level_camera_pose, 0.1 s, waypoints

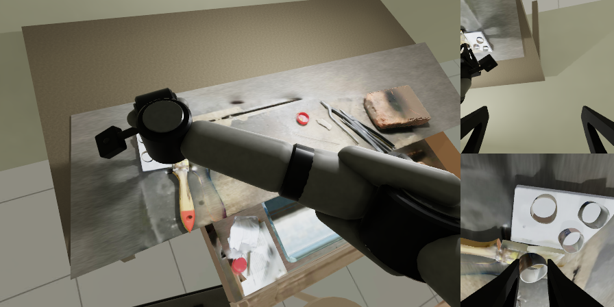R -15 522 260, 12 99 7, -40 -1 92, 24. L -201 243 -12, -14 82 56, -98 -3 -21, 89. Camera 579, 20 88 44, 98 -22 0
R496631315512599507460499592024 L450561247486582556402497479089

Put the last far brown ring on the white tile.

R492633313513599505469500595014 L450561247486582556402498478089
